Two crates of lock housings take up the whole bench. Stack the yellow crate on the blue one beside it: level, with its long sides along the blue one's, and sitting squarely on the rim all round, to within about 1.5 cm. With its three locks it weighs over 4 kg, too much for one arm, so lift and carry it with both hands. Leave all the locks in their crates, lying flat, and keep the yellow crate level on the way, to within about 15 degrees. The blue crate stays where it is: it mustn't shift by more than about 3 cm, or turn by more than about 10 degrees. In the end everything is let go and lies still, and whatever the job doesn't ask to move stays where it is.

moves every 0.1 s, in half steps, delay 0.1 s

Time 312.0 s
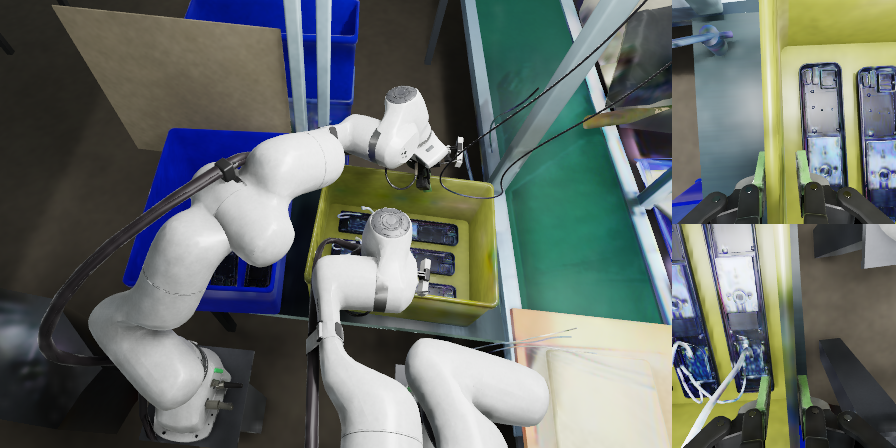C561 R527744336501600500483501401022e531662217 L570746415537593495486500401023e461658341

R506510498499494502490 L499496502
R506490498499494502490 L499476502
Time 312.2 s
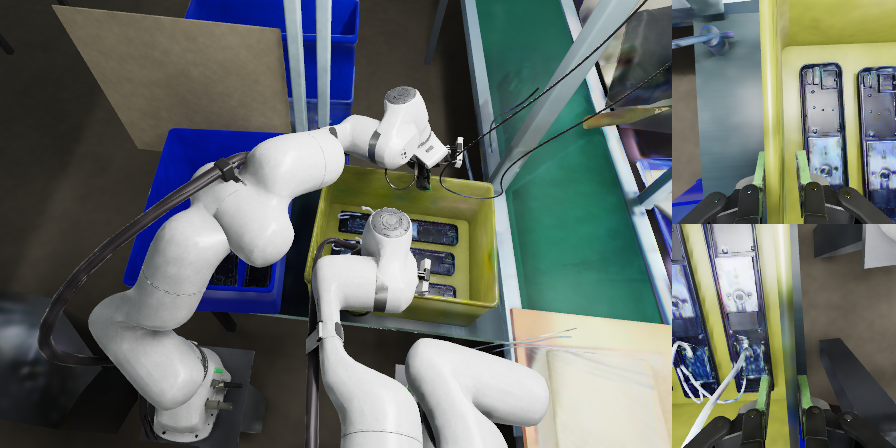C561 R527744336501600500483501401022e531662217 L570746415537593495486501401023e461657341

R506470498499494502490 L499456502
R506430498499494502490 L499418502
R506390498 L499378502
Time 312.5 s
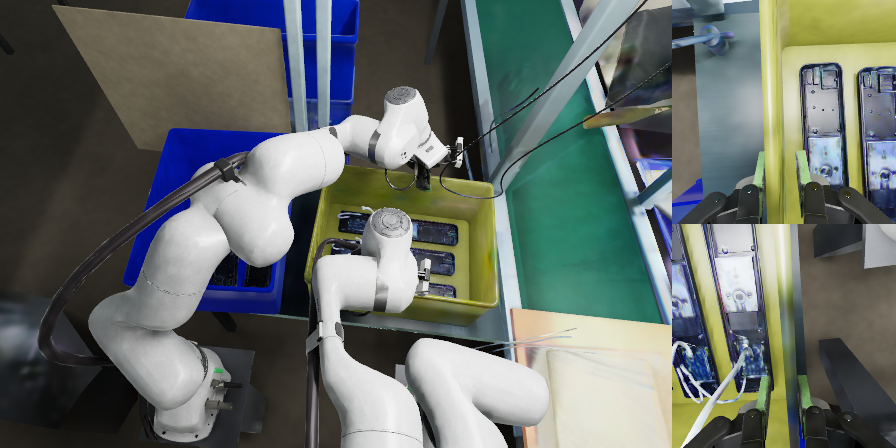C561 R528744336500600500484500401022e532662217 L570746415537593495486501401023e461657341

R502392499 L499378502
R496400507 L499380504
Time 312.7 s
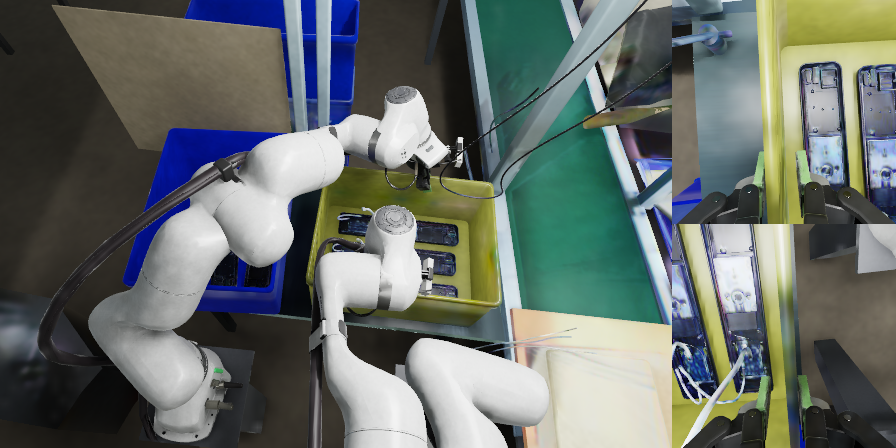C561 R529740334500600497486497401022e532661217 L570745415536593494486499401023e461657341

R493418514508500498490 L503388510
R495430514510500497490 L504396509
